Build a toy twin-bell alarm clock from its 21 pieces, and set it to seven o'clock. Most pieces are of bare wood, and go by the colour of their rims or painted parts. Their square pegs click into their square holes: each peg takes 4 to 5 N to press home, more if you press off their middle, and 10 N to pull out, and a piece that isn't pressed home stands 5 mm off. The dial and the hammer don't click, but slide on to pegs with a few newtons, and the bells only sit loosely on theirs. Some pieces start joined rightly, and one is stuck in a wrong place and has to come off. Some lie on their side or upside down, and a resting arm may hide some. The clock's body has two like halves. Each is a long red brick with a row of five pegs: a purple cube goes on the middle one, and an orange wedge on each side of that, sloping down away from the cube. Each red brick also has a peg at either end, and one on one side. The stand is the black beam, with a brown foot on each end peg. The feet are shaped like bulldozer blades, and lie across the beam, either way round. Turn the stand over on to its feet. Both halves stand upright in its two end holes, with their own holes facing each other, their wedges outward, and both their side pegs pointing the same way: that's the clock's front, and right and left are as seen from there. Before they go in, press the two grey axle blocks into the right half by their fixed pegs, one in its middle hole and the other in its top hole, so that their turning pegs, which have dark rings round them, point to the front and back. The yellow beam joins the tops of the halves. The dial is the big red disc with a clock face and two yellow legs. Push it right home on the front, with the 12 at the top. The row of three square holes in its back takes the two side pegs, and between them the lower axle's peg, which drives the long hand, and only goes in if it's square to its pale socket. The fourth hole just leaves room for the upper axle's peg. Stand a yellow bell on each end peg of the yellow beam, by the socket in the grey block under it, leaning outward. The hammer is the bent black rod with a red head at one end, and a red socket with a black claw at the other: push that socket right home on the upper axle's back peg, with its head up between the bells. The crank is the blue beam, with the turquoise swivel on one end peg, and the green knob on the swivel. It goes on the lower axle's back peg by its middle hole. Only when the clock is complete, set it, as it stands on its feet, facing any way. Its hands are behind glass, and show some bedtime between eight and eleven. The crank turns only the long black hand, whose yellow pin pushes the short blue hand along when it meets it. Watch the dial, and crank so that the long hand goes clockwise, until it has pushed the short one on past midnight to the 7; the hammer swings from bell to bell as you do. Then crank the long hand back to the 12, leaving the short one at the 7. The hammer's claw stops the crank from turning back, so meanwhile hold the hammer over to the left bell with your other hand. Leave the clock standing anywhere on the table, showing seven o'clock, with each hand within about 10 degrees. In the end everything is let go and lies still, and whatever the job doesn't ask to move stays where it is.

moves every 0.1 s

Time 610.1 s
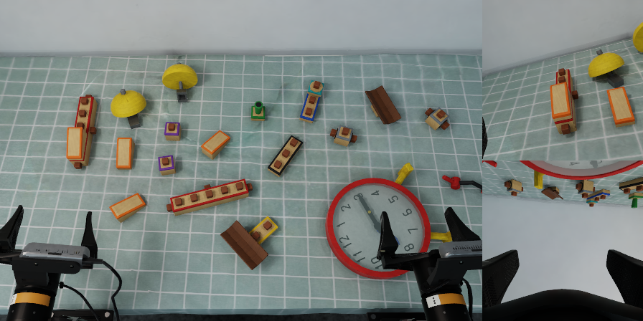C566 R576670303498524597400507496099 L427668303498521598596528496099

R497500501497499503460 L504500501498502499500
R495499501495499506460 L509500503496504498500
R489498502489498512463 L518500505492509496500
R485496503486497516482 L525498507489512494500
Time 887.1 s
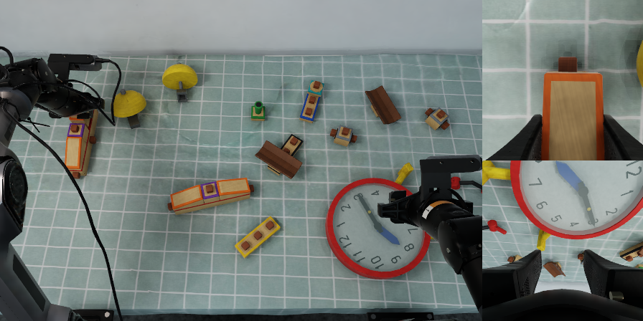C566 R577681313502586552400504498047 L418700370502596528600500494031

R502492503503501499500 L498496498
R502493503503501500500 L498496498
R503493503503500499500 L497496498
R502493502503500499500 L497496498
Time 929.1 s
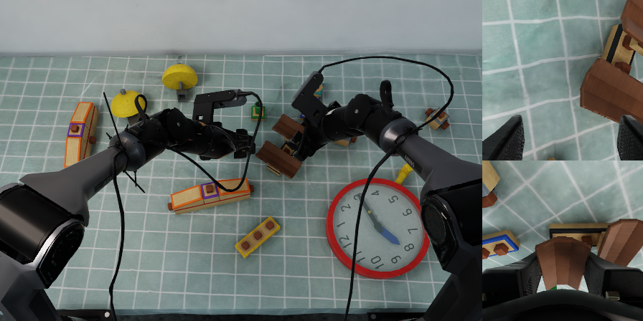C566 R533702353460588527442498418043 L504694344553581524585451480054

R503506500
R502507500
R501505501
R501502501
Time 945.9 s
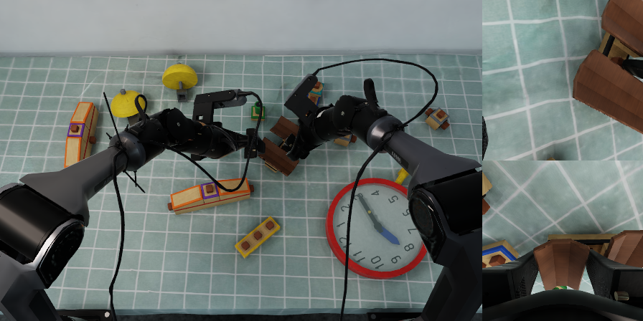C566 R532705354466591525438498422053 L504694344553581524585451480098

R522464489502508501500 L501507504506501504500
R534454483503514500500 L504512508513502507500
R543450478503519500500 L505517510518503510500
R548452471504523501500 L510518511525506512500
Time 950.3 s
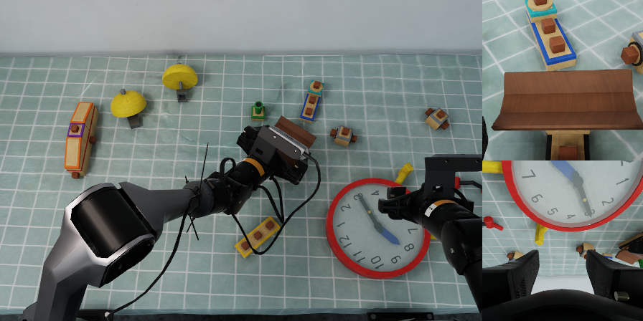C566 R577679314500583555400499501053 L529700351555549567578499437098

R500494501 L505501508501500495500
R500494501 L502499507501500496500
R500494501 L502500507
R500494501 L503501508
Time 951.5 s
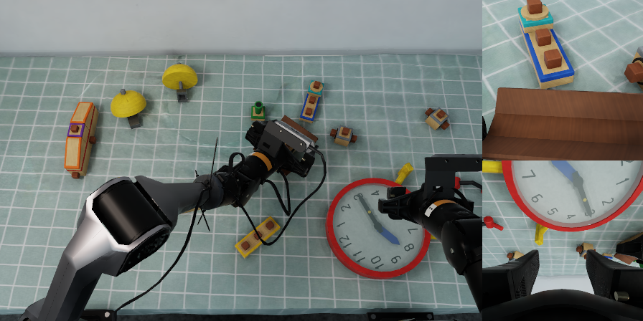C566 R577679314500583555400499501053 L534703356557546568577496437098

R500494501 L500502505
R500494501 L499501503
R501494501 L499500503
R501494501 L498500502
R500494501 L498500502
R500494501 L498500502
R500494501 L498500502
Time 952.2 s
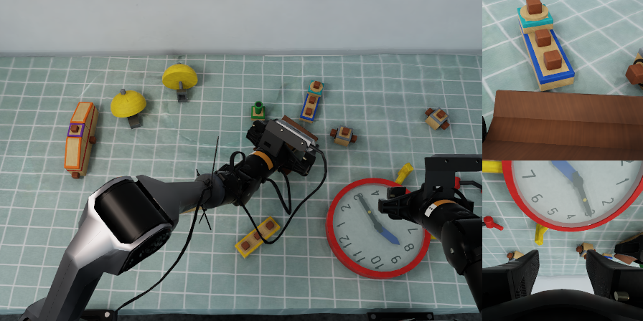C566 R577679314500583555400499500053 L534703357557546568577496437098

R501494501 L498500502
R501494501 L499500502
R500494501
R500494501
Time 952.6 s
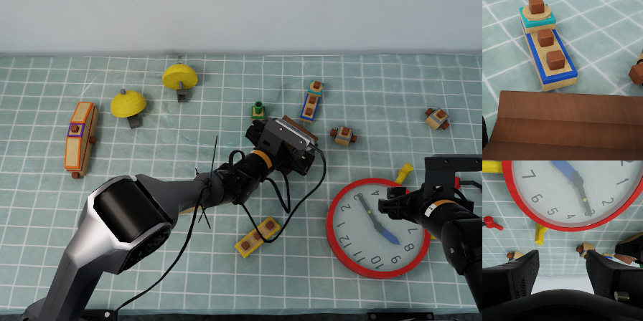C566 R577679314500583555400499500053 L534703357557547567577496437098

R500494501
R500494501
R500494501
R501494501
R501494501
R500494501
R500494501
R500494501
R500494501
R500494501
R501494501
R501494501
R500494501
R500494501
R500494501 L499500500500500500460
R500494501 L500500500500500500460
R500494501 L500500500500500500460
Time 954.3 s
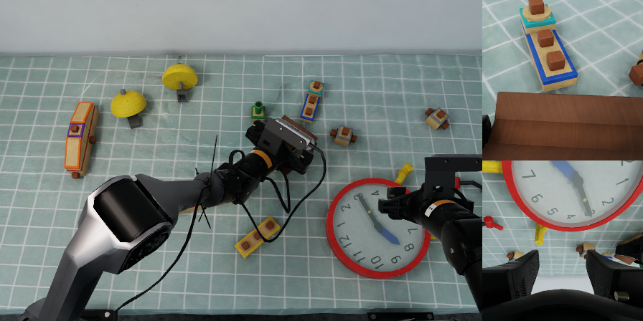C566 R577679314500583555400499500053 L534703357557547567577496437092

R500494501 L500500500500500500460
R501494501 L500500500500499500460
R501494501
R501494501
R500494501
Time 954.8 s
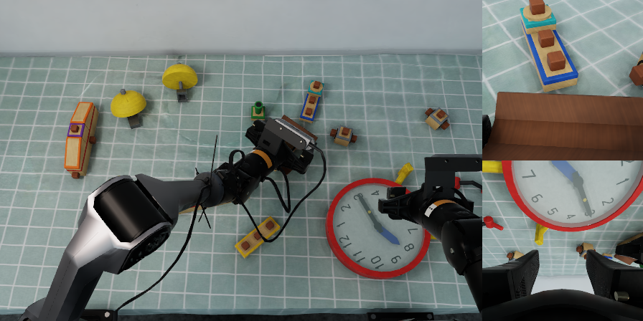C566 R577679314500583555400499500053 L534703358557547568578496437092

R500494501
R500494501
R500494501
R500494501
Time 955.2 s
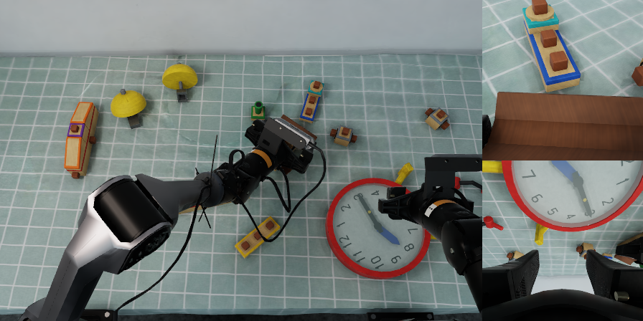C566 R577679314500583555400499500053 L533703358557547568578496438092

R500494501
R500494501
R500494501
R501494501
R501494501
R500494501
R500494501
R500494501
R501494501
R501494501
R500494501
R500494501
R500494501
R500494501
R500494501
R501494501
R501494501
R500494501
R500494501 L499513497498501505490
R500494501 L498526494496501510490
R500494501 L495537491494501512490
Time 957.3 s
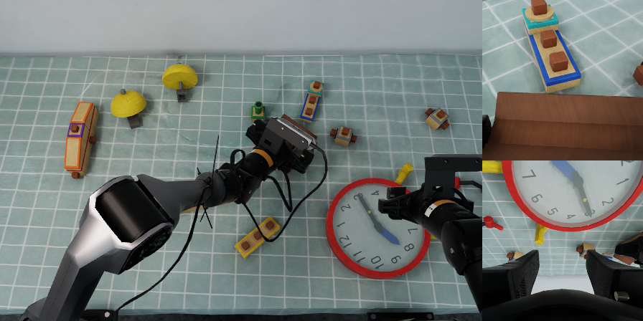C566 R577679314500583555400499500053 L534704358555547569578500437092

R500494501 L491548487490501512490
R500494501 L487557484487501512490
R501494501 L484566481485501513490
R501494501 L484565480485501513490
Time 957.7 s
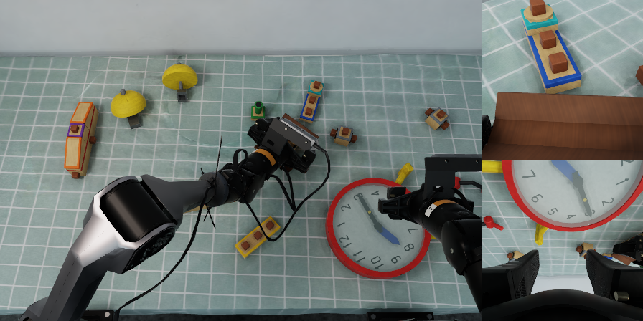C566 R577679314500583555400499500053 L535704359555547569578502437092

R500494501 L483563480485501513490
R500494501 L482563479485501513490
R500494501 L482563479485501512490
R500494501 L487541484489501508490
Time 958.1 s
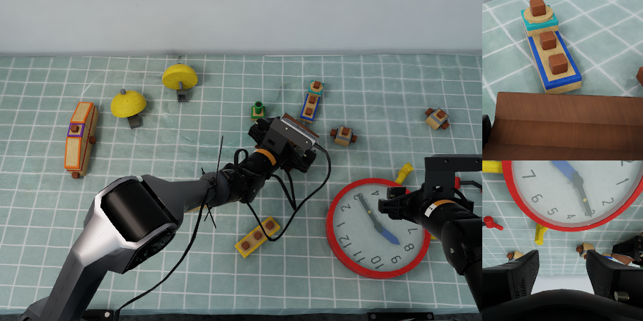C566 R577679314500583555400499500053 L535704359554547569578502438092

R500494501 L492520490494501504490
R501494501 L496508493496501502490
R501494501 L499495497499501500490
R500494501 L498498496
R500494501 L498500496
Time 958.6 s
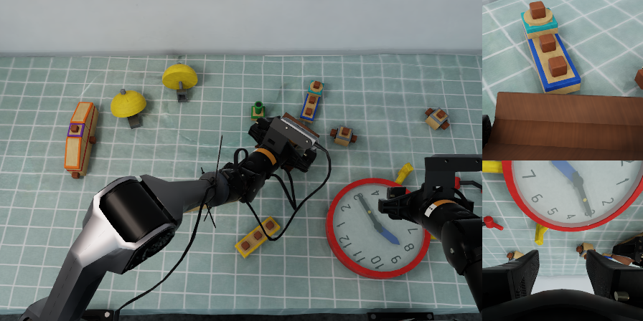C566 R577679314500583555400499500053 L535703359555547569578501438092

R500494501 L498502496
R500494501 L497503496
R500494501 L497503496
R501494501 L497503496
R501494501 L498503496
R500495501 L498503496
R500494501 L498503496
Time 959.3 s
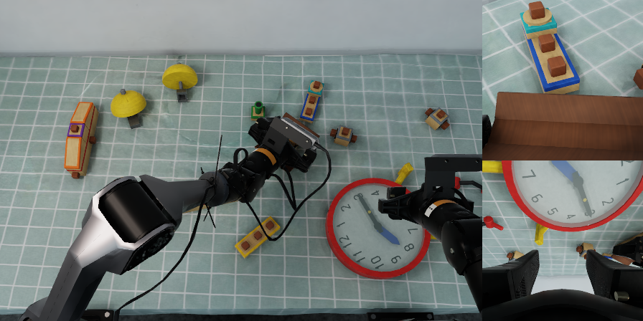C566 R577679314500583555400499500053 L535703359555547569578501437092

R500494501 L498503497
R500494501 L498503497
R500494501 L498503497
R500494501 L498503497
R501494501 L498503497
R501494501 L498503497
R501494501 L499503497
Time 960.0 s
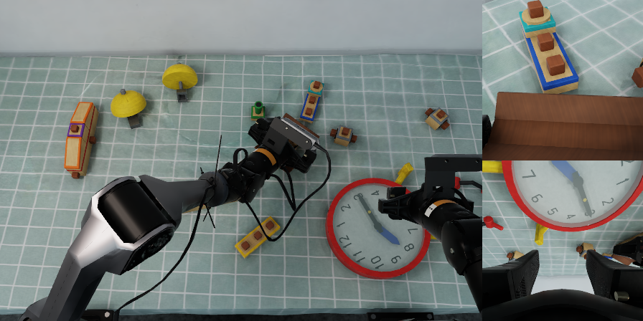C566 R577679314500583555400499500053 L535703358555548569578501437092

R500494501 L499503498
R500494501 L498503498
R500494501 L498503498
R500494501 L499502498
R500494501 L499502498
R500494501 L498503498
R500494501 L498503498
R500495501 L498503498
R500496501 L499503498
R500496501 L499502498
R500496501 L499502498
R500496501 L499502498
R500497501 L496514497498502502490
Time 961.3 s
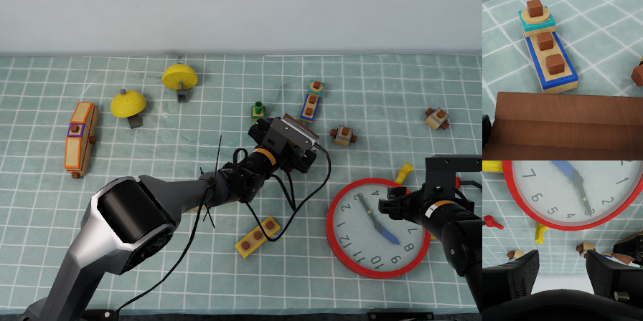C566 R577678314500583556400499500053 L535703358555548568577501437092

R501497501 L494525496496503504490
R501496501 L492536492494503506490
R500496501 L489547489491502508490
R500497501 L486557486489501510490
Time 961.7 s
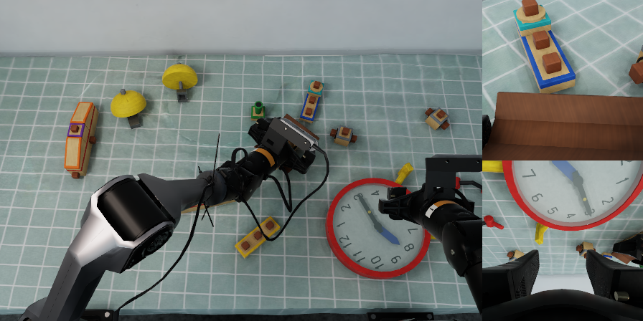C566 R577678314500583556400499500053 L535704358557547567576501435092

R500497501 L483567483487501512490
R500497501 L484563483487500512490
R500496501 L484562483487500512490
R500497501 L483561483487500512490
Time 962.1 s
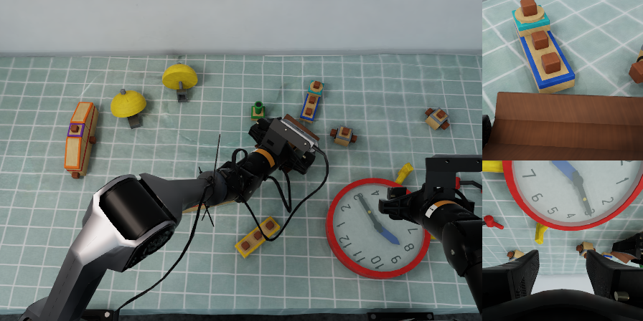C566 R577678314500583556400499500053 L535705358558547567575502434092

R500497501 L483561483487500512490
R500497501 L488539489491500508490
R500497501 L493518495495499504490
R501497501 L496505498498499501490
R501497501 L499493502501499499490
R500497502 L499495501
R500497501 L498497501
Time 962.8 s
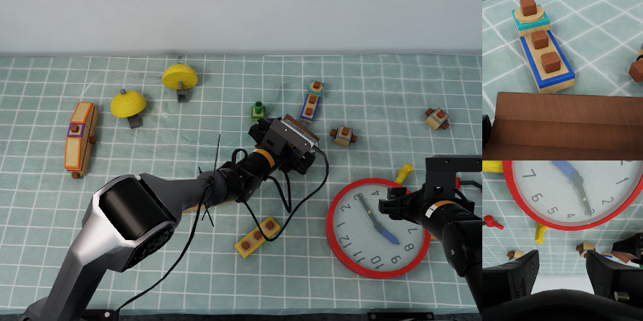C566 R577678314500583556400499500053 L535705358557547567575502434092

R500497501 L499497501
R500497502 L499497501
R500497501 L499497501
R500497501 L499497501
R500497501 L499497501
R500497501 L499497501
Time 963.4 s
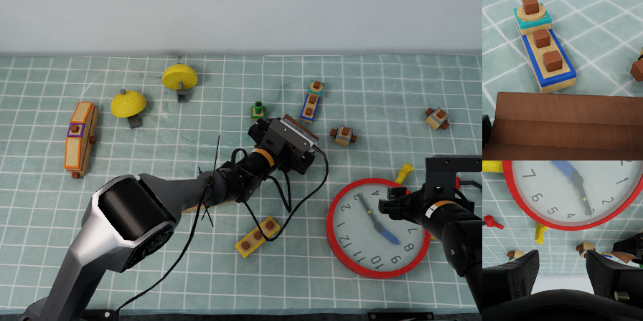C566 R577678314500583556400499500053 L535705358557547567576502435092

R500497502 L499498501
R501497501 L500498501
R501497501 L501498501
R500497501 L501498501
R500497501 L501498501
R500497501 L501498501
R500497501 L501498501
R500497502 L500498501
R500497501 L501498501
R500497501 L501498501
R500497501 L501498501
R500497501 L501498501
R500497502 L501498501
R500497501 L500498501
R501497501 L501498501
R501497501 L501498501
R500497501 L501498501
R496497508502498500478 L501498501500500499514
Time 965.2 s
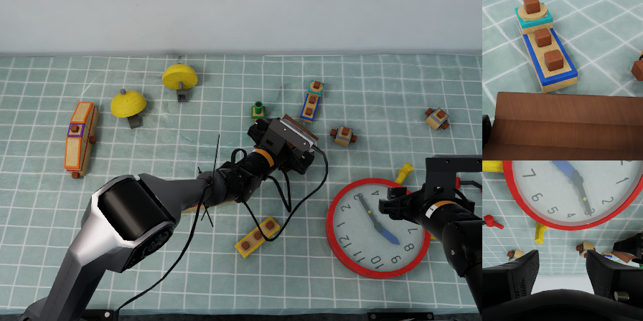C566 R577678314500583556400499500048 L534705358557548567576502435092

R493496515503497500478 L501498501500500499508
R486496527505494501489 L497494496500500500506
R480495538508492501500 L493491491
R470497550510490502500 L482482485
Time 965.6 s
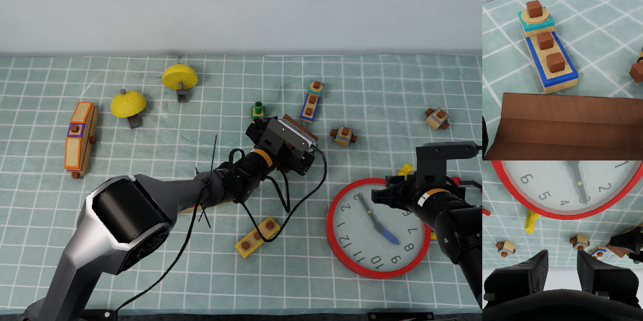C566 R572678322496580560400499494032 L533702357557548567576502435098

R462498558512488503500 L473475483498499501500
R456501560513488503500 L459462487496497502500
R452504559513488504500 L449454492494496503500
R449506556514488504500 L438456492492495504500
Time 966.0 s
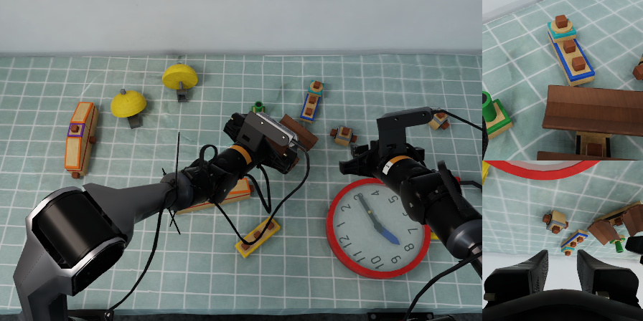C566 R558681340485573566402498479032 L520688353554551567578500438098

R447509553514489504500 L433461489490494506500
R444513548513489504500 L431469482489494507500
R442515544513490504500 L431474476489494507500
R442519539513490504500 L430481470489494507500
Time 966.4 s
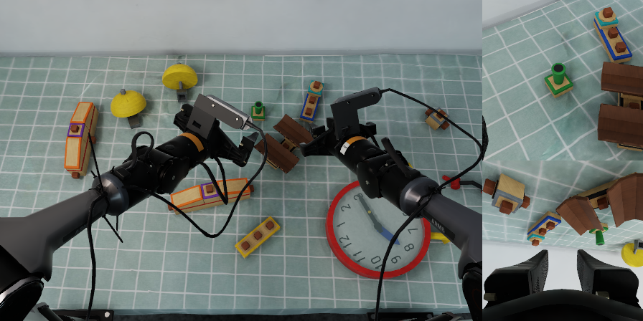C566 R540688355473565571406498466032 L497674348546560565582498444098

R442522536513491504500 L430487465488493507500
R447522529512492504500 L430494460488492508500
R453520524511493504500 L431499456488492508500
R464516520509495503500 L433506452489491508500
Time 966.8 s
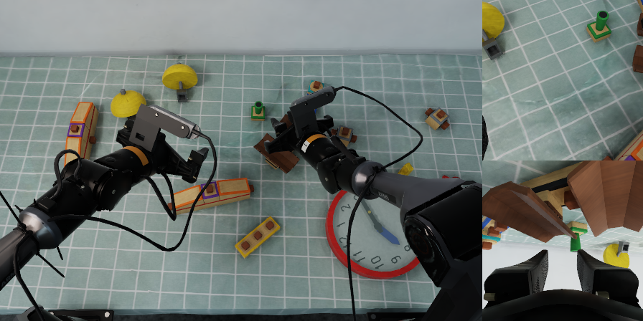C566 R523697363463556574410499456032 L474669335536570562587498451098

R471513518508496503500 L436511449489491508500
R482508515505498502500 L445516452489492507500
R488505513504499502500 L453519456490492507500
R493501509503500501500 L464520464492494506500
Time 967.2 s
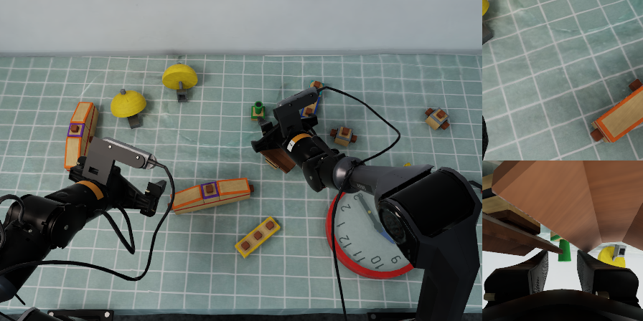C566 R517702367461553575411499454032 L457672320526578557592499460098

R496498506 L471519470493495505500
R498497504 L480515479495496503500
R499496504 L486512485496497503500
R499496504 L491508492498499502500
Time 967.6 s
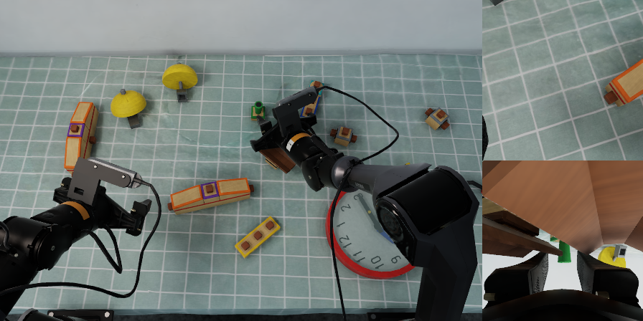C566 R517702367461553575411499454032 L451676314522581555593499464098

R499497504 L494506496
R499497504 L495505498
R499496504 L497504498
R499496504 L498504498
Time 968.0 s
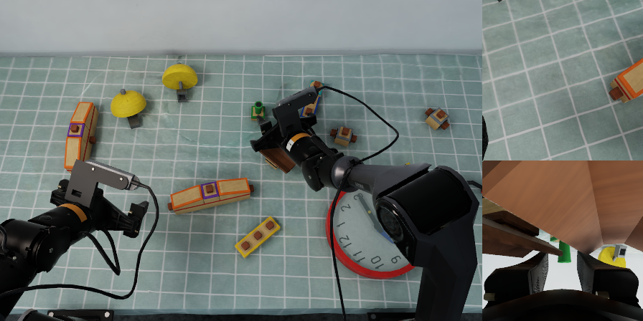C566 R517702367461553575411499454032 L450676313521581555593500464098

R499496504 L498504498
R499497504 L499504498
R499497504 L499504499
R500497503 L499503499
R500498503 L498503499
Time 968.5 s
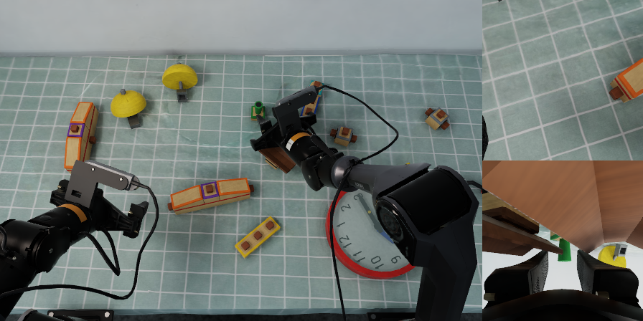C566 R517702368460552576411500454032 L450677313521581555593500464098

R500498503 L499503499
R499498502 L499504499
R499498502 L499504499
R500498502 L499503499
R500498502 L499503499
R500498503 L499503499
R500498502 L499503499
R500498502 L499503499
R500498502 L499504499
R500498502 L499503499
R500498502 L499503499
R500499502 L499503499
L499503499
L499503499
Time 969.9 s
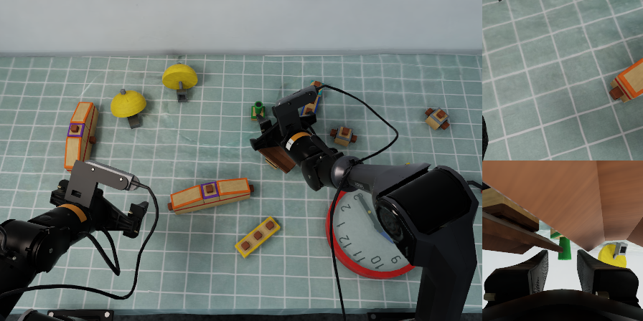C566 R517701368460552576411500454032 L450677313521581555593500464098

L499503499
R498501503 L499503499
R497503505 L499502499
R496503507
R496504507
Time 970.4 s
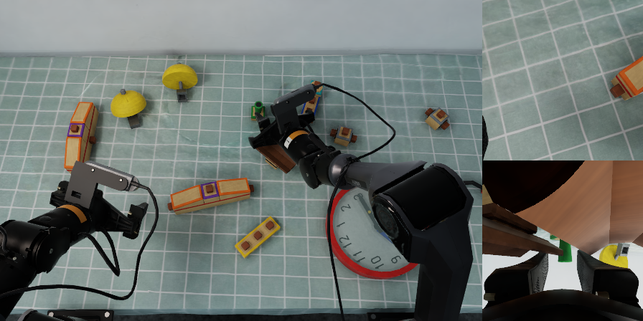C566 R516702370460551576411500454032 L450677313521581554593500464098

R497504507
R497505506
R497506506
R496506506
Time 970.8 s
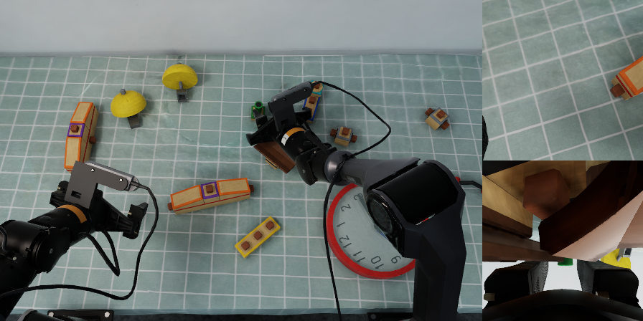C566 R515703372460551577411500454032 L449677313521581554593500464098

R496506506
R497505504
R498506504
R498506504
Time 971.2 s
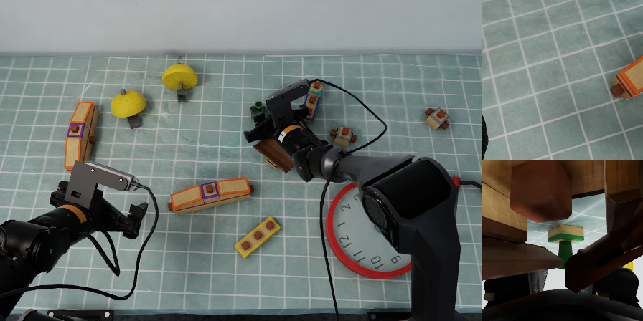C566 R513704374460550577411500454032 L449677313521581554593500464098

R497507505
R498507504
R498507503
R499506501
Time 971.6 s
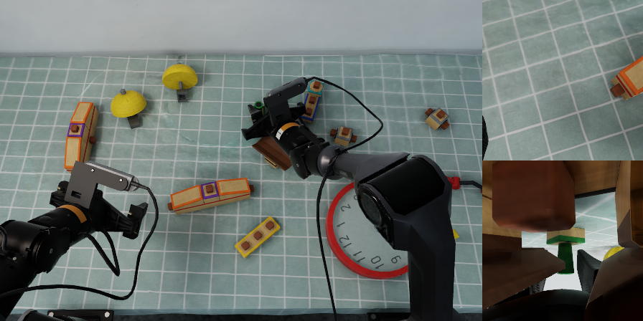C566 R512705376460550577411500454032 L449677313521581554593500464098

R500505499
R501505498
R501504498
R501504498
R501505498
R501504498
R501504498
R501504498
R501505498
R501505498
R501504498
R500504498
R500504498
R501504498
R501504498
R501504498
R501504498
R501504498
R501504498
R500503498
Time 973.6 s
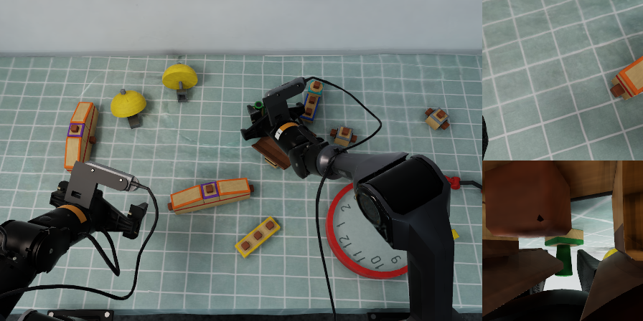C566 R512706376460550577411500454032 L449677313521581554593500464098

R501503499
R501503499
R501502499
R501502499
R501503499
R501503499
R501502499
R501502499
R501502499
R501502499
R501502499
R501502499
R500502499
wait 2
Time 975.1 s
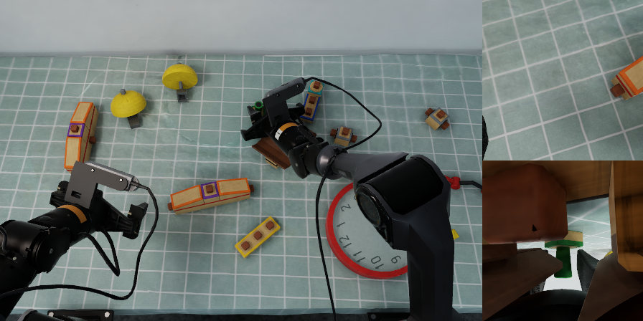C566 R512706376460551576411500454032 L449677313521581554593500464098

hold
hold
R500500500500500500468
R500500500500500500468
R500500500500500500483
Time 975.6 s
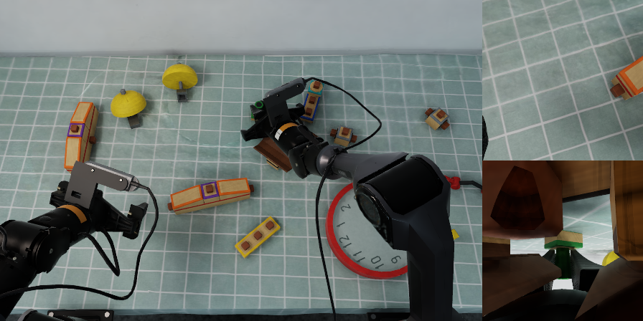C566 R512706376460551576411500454016 L449677313521581554593500464098

R500500500500500500484
R500500500500500500484
R500500500500499500484
hold
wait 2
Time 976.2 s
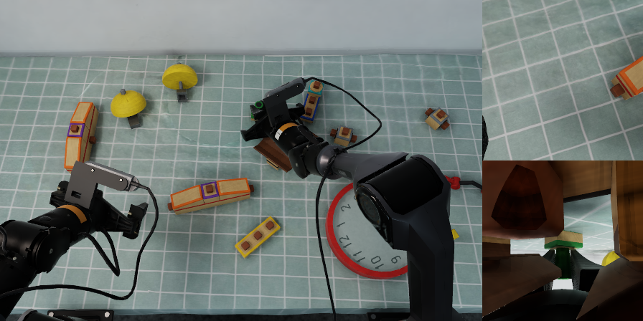C566 R512706376460551576412500453016 L449677313521581554593500464098

hold
R500492501 L506498504499502500500
R500485502 L513496508498505499500
R499479512499500499490 L525492518497510498500
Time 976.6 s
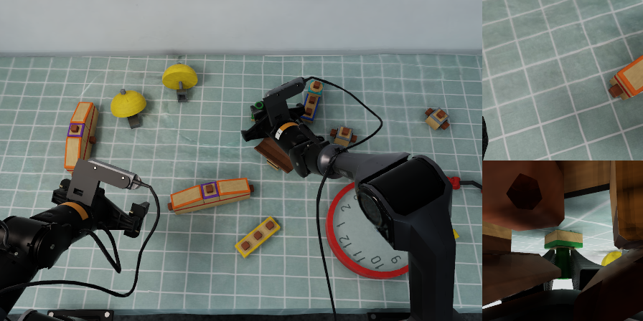C566 R512706375460554574412500453016 L451677314522582552592499462098

R498473523499500498490 L536489525496514496500
R498471537498500496490 L550488535496519494500
R499473545498500494490 L560489541497522492500
R505478546497500492490 L566492545498524491500
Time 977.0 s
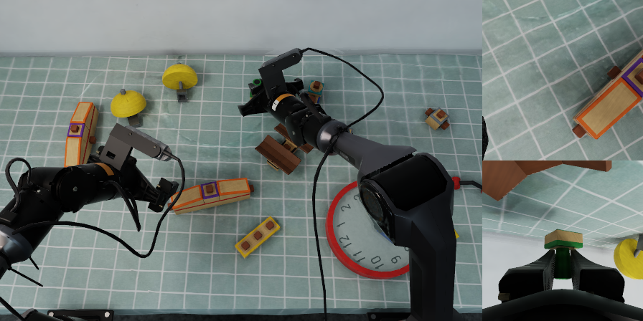C566 R511699387463558572412502453016 L467676325536584541583491444098

R511485544495500491490 L567495546499524490500
R527483541495503493490 L568499546501523489500
R539478538496506495490 L568503545503522488500
R550476521501509500490 L567507544505521487500
